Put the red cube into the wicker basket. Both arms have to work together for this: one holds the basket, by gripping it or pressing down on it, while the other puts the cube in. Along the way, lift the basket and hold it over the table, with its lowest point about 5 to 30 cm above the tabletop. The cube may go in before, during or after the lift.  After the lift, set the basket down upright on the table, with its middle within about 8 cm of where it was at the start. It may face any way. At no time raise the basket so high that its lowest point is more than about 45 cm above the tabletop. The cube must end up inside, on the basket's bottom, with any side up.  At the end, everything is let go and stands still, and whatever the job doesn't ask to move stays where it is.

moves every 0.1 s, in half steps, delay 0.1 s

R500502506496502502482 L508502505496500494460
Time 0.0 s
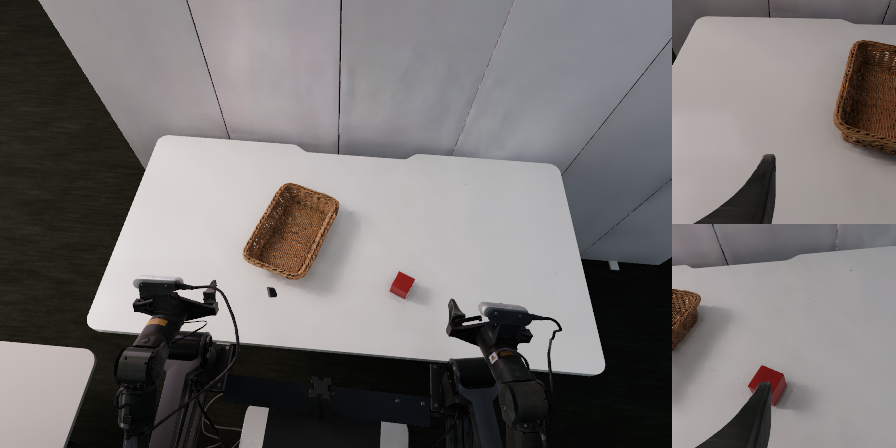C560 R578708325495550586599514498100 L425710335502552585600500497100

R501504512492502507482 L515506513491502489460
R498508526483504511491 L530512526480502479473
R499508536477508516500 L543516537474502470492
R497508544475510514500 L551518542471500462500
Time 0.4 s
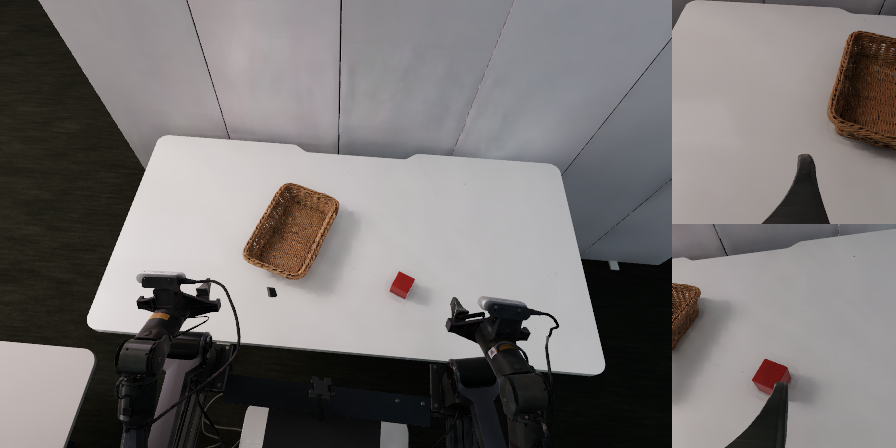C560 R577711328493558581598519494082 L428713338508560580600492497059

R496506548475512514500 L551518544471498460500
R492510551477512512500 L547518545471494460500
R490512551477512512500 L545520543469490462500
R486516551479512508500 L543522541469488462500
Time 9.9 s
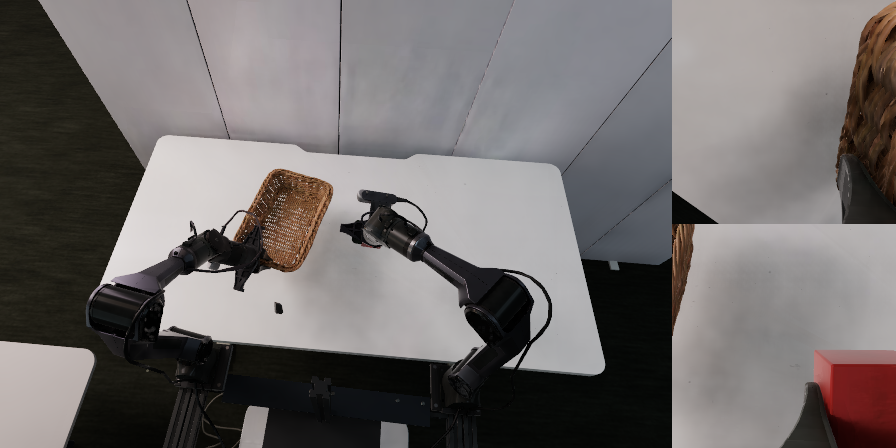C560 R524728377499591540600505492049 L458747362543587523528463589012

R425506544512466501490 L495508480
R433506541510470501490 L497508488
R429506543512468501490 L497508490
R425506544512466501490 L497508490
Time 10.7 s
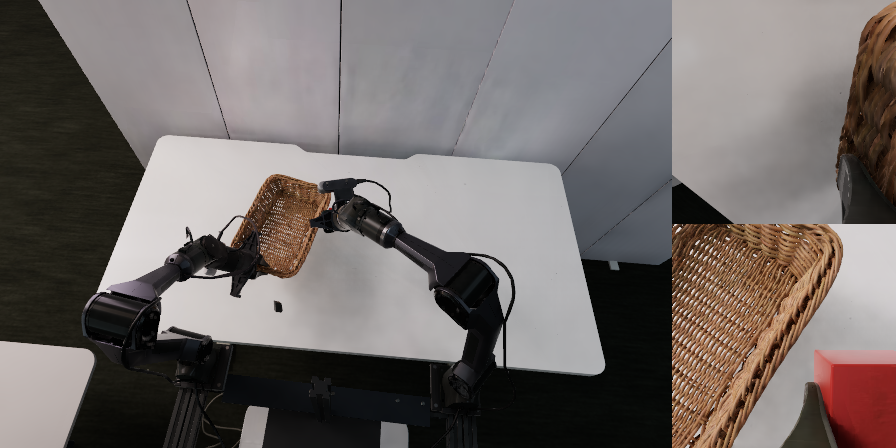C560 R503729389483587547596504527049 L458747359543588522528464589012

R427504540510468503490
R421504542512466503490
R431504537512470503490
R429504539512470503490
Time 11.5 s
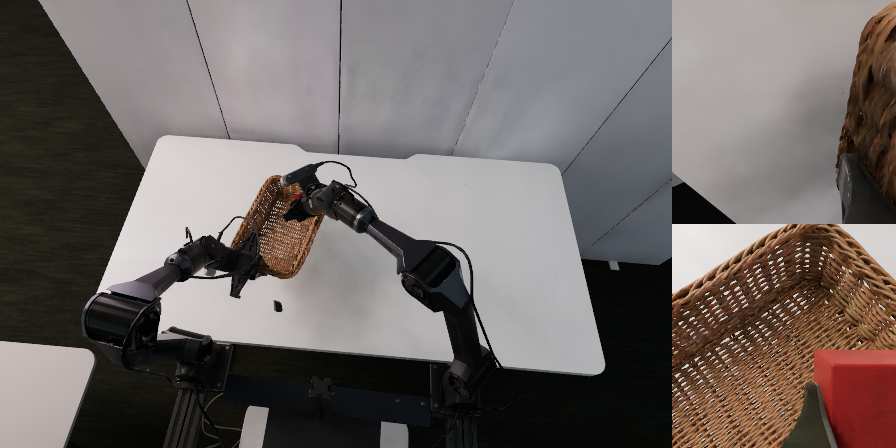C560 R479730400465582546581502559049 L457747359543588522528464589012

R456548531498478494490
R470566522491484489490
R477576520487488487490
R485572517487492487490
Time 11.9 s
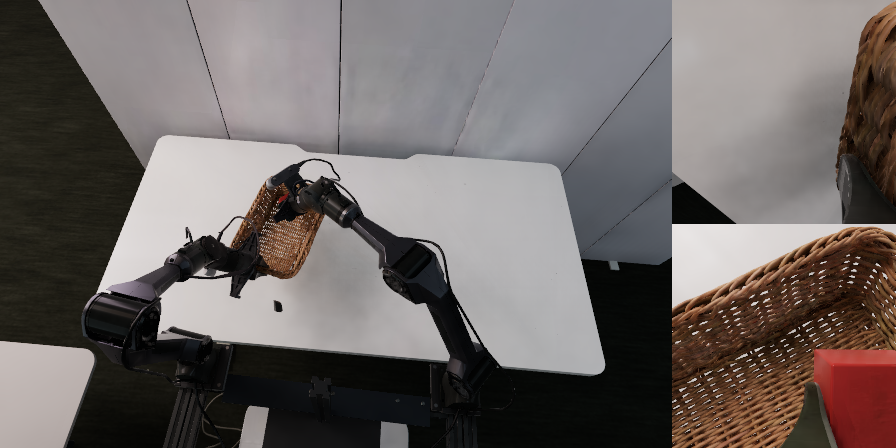C560 R471739404464585539573500568049 L457747359543588522528464589012

R495564512489494489490
R503552508489498491490
R505536508494500494490
R505526508496502496490
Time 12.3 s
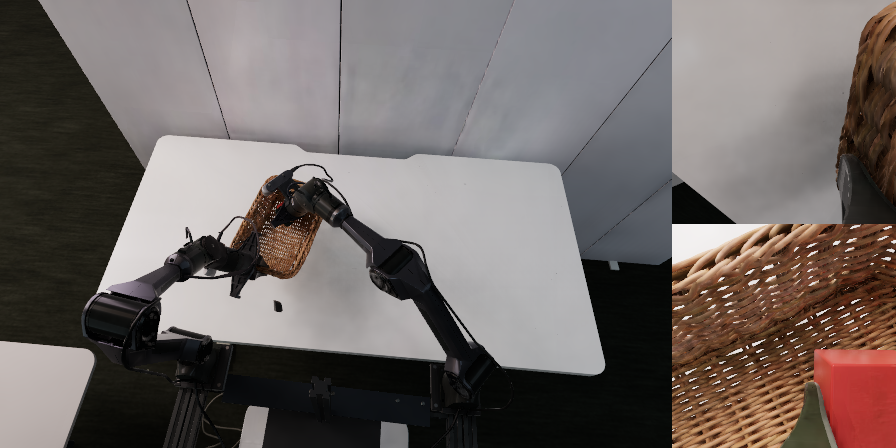C560 R470748404468589533571499571049 L457748359542588522528465589012

R507522508496502498525
R507522508496502498525
R508512505496502498520 L500510504
R508500503 L500522504
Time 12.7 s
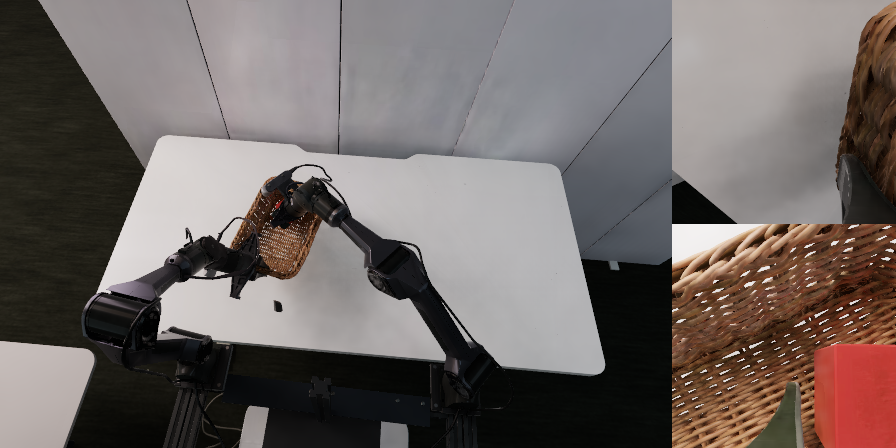C560 R470749404469589532571499571073 L458748359543588521528465589012

R519480493 L505548514
R527466484 L508570525
R525470486 L504558528
R531462482 L509558533
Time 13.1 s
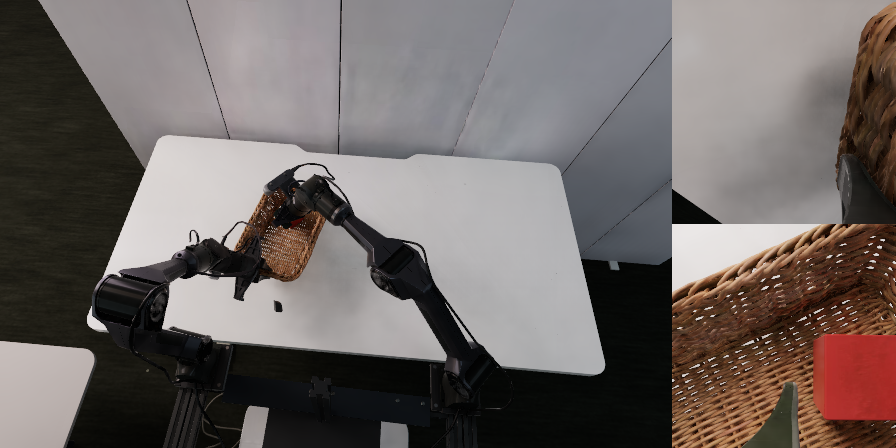C560 R473743402470590531571499570073 L459756361543588521527465590012

R540460473 L513564537
R534470475 L514556531
R536462473 L515544533
R540458469 L517534535
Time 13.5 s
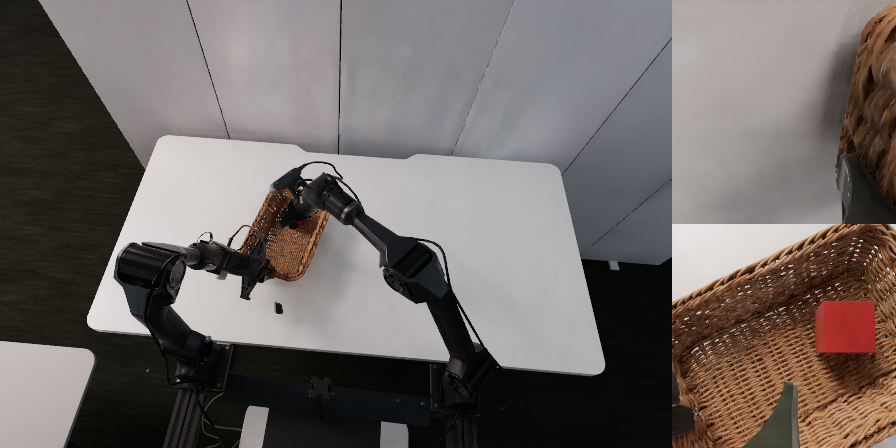C560 R479736397470590531571499571073 L459766366541588522526465590012

R534468473 L516524527
R528472478 L513518519
R525476480 L513514513
R517488487 L513510509
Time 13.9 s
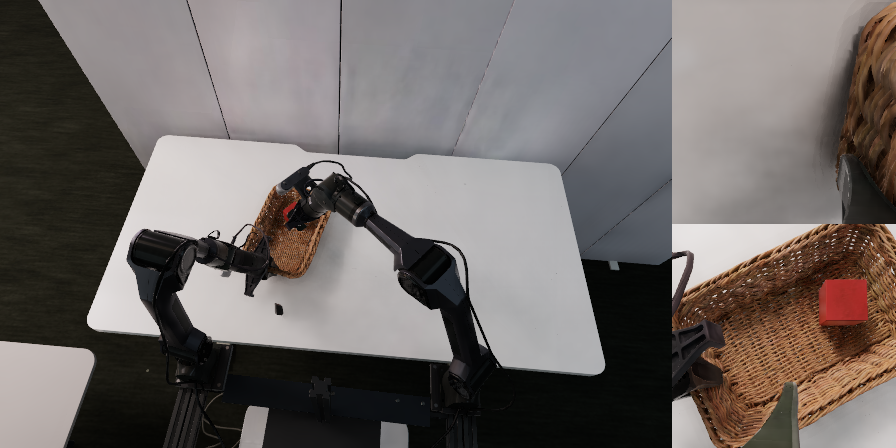C560 R484729392470590531571499571073 L460770369541589523526465590012

R508496495 L510508505
R502506500 L510506501502504498540
R502510500 L508506499500504498540
R502510500 L508506495498504498531
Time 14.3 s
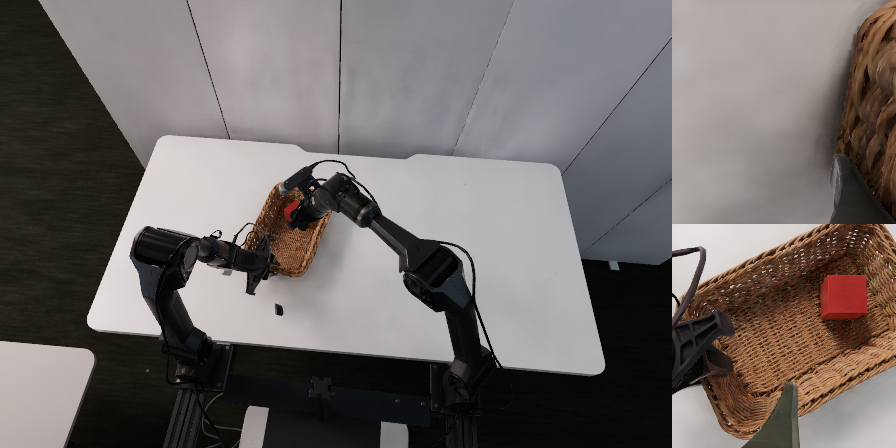C560 R485728391469590532571499571073 L461770371541588525527462589040

R500510500 L505508492496502498512
R500506502 L505508490
L505508490
L505508490
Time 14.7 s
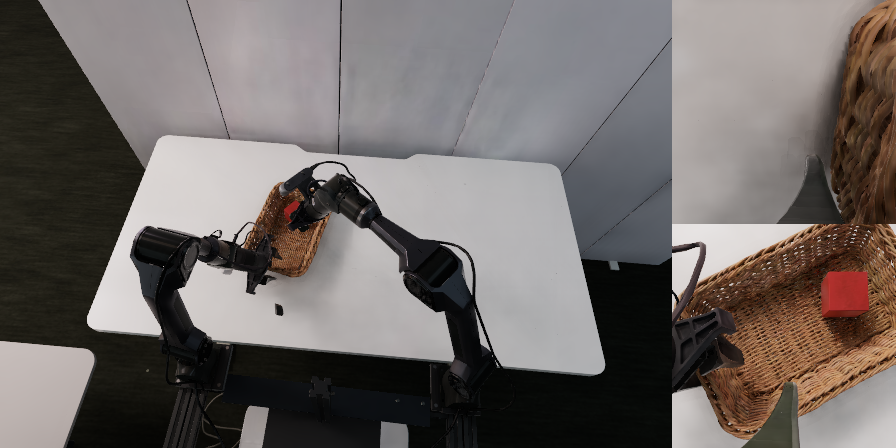C560 R485729391469590531571500570073 L461770371541588524527463589052

L505504492
L499492492
L493480490
L479456486
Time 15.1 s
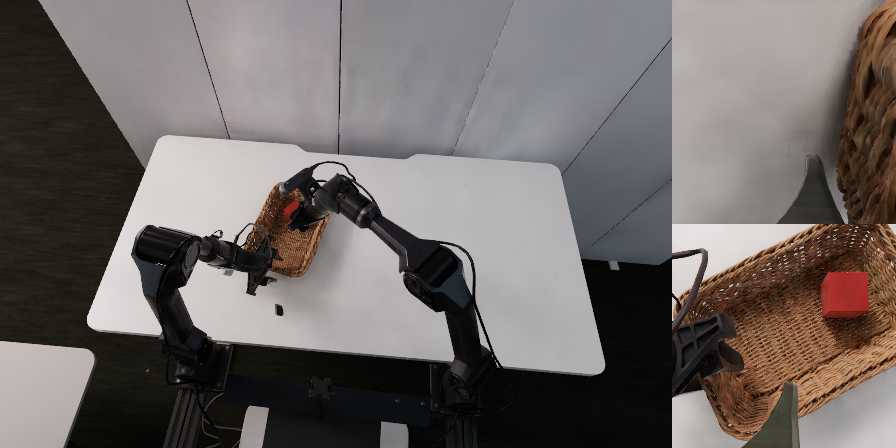C560 R485729391469590531571500570073 L462770370542588523528464589052

L471442482
L466444478
L472462480
L477468484
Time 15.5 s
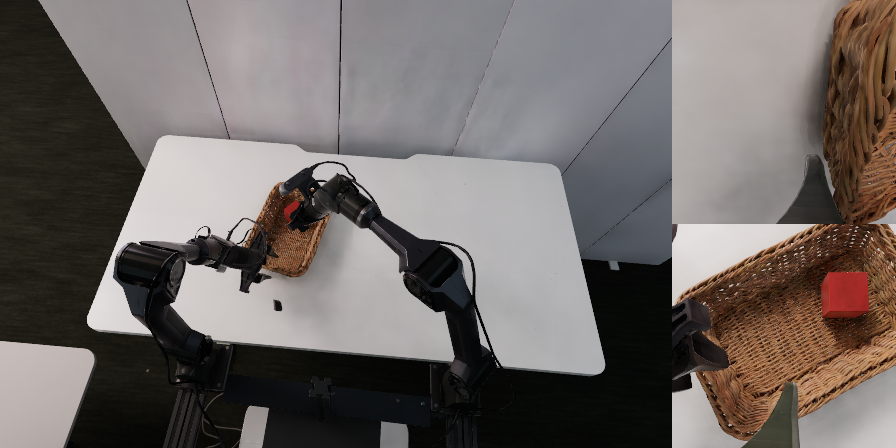C560 R485729391469590531571500570073 L458761368543587523528463588052

L479472486
L479472488
L481476489
L483480493
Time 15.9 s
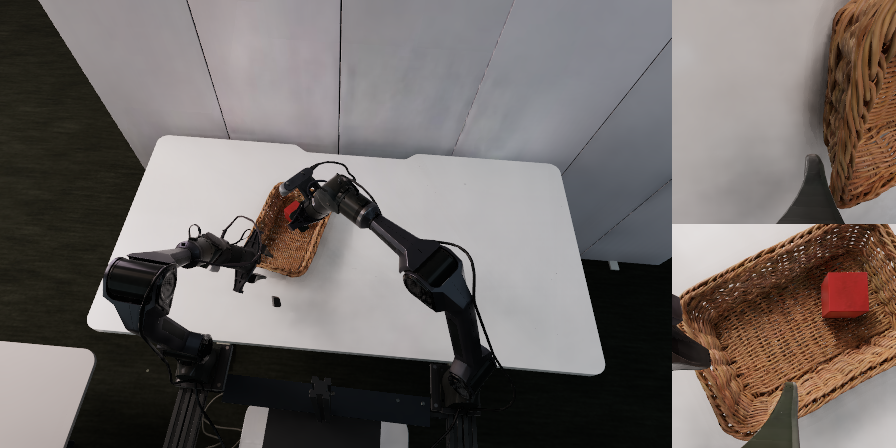C560 R485729391469590531571500570073 L456756366543588522528464589052

L486482495
L486482497
L486480499
L488482501
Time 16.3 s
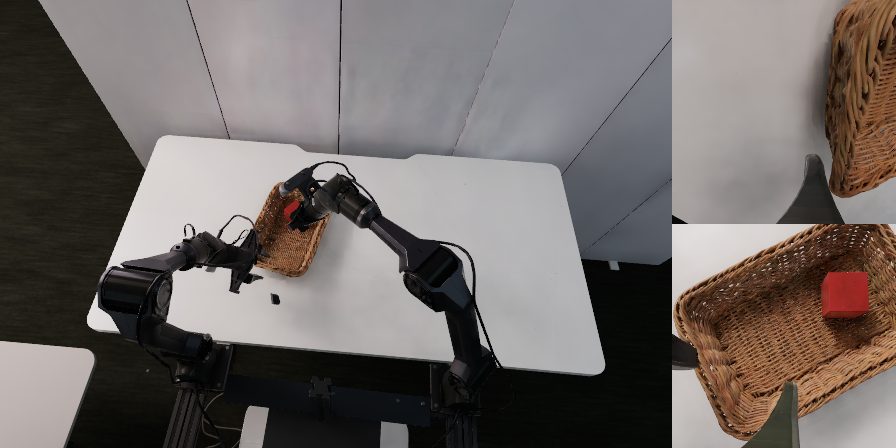C560 R485729391469590531571500570073 L454754365543588521529464589052

L490486503
L492490507
L494492506
L495492508
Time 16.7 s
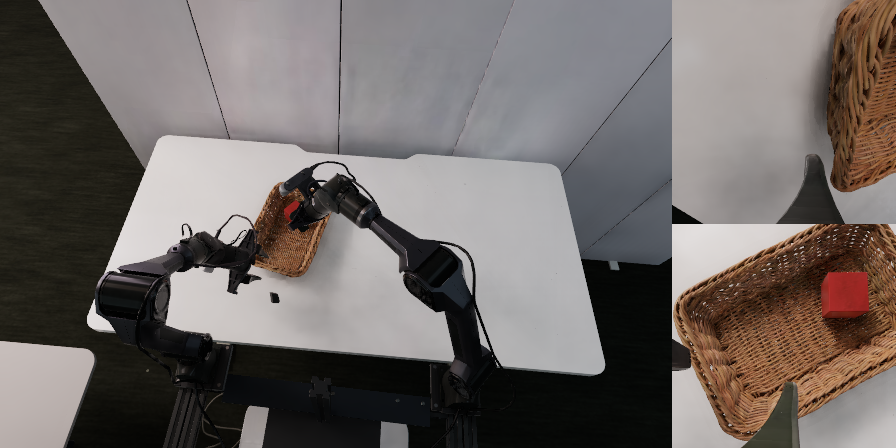C560 R485729391469590531571500570073 L454753364543588521529465589052

L495492508
L494494506
L496496504
hold
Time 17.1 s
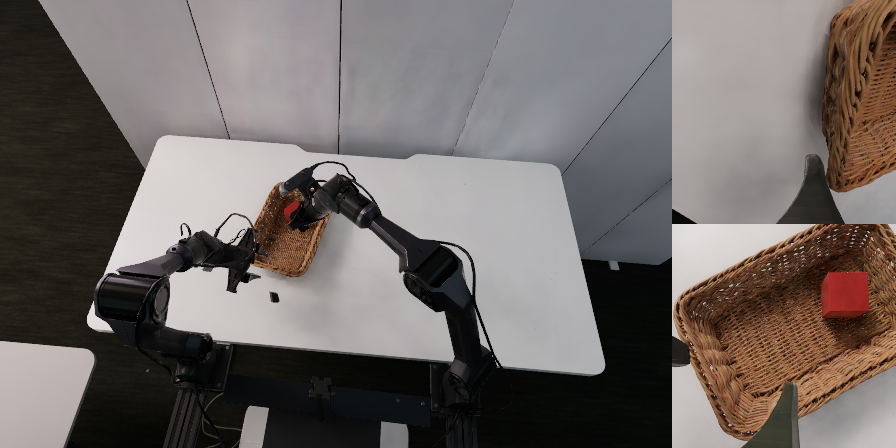C560 R485729391469590531571500570073 L453752365543588523528464589052

hold
hold
hold
hold
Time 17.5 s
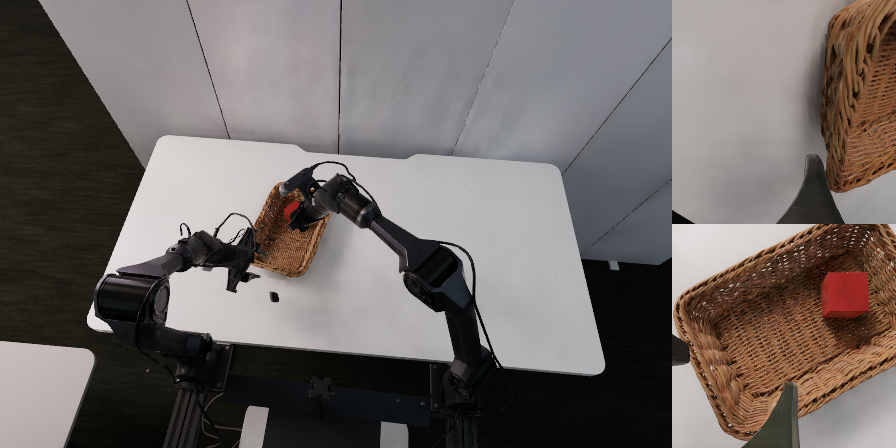C560 R485729391469590531571500570073 L453752365542588523528463589052

hold
hold
hold
hold
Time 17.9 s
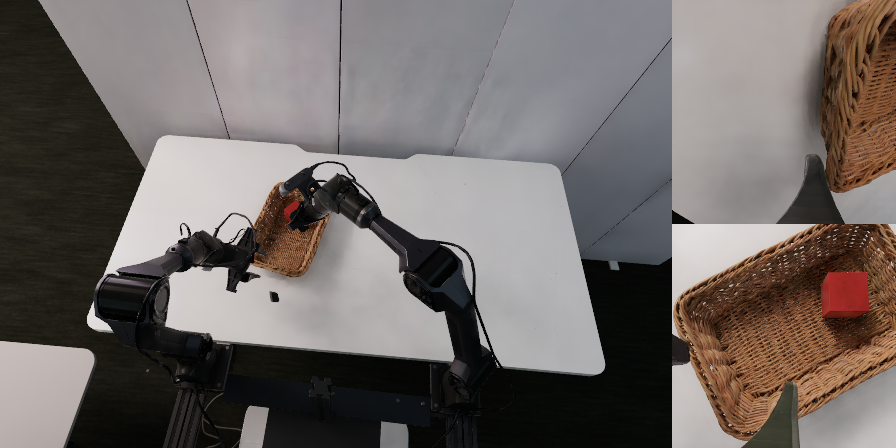C560 R485729391469590531571500570073 L453752365542588523528463589052

hold
hold
hold
hold
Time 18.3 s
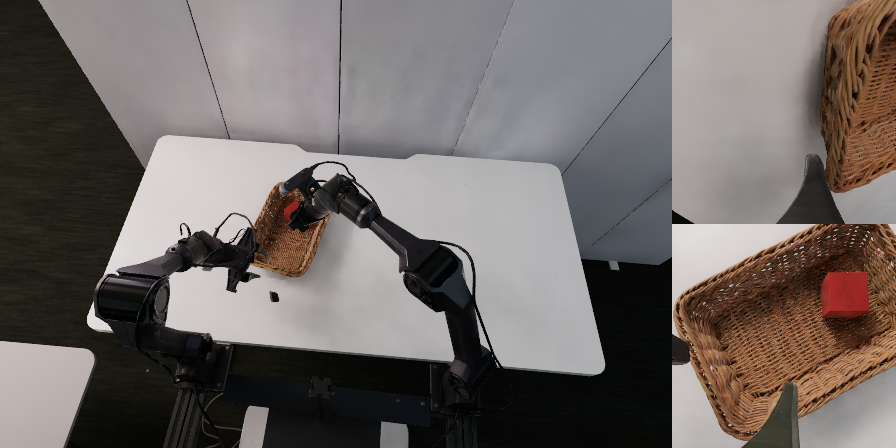C560 R485729391469590531571500570073 L453752365542588523528463589052

done
